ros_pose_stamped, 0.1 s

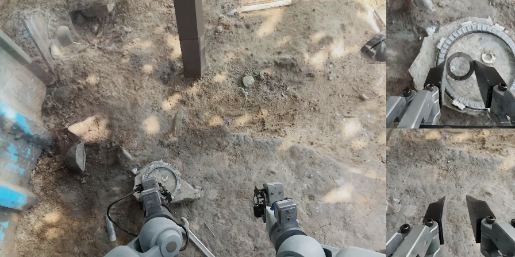R 330 -210 182, 61 11 -78, 17 -99 0, 24. L 353 96 80, 54 16 -83, 29 -96 0, 31. Camera 178 -25 1222, 30 0 -96, -1 -100 0
right_pose: {position: {x: 0.3297, y: -0.2103, z: 0.1818}, orientation: {x: -0.941, y: -0.082, z: -0.327, w: 0.029}}
right_gripper: {position: 0.0236}
left_pose: {position: {x: 0.3529, y: 0.0963, z: 0.0797}, orientation: {x: -0.945, y: -0.141, z: -0.291, w: 0.044}}
left_gripper: {position: 0.0313}

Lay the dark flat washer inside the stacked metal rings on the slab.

right_pose: {position: {x: 0.3300, y: -0.2106, z: 0.1817}, orientation: {x: -0.941, y: -0.082, z: -0.327, w: 0.028}}
right_gripper: {position: 0.0243}
left_pose: {position: {x: 0.3537, y: 0.0781, z: 0.0665}, orientation: {x: -0.955, y: -0.129, z: -0.264, w: 0.034}}
left_gripper: {position: 0.0000}
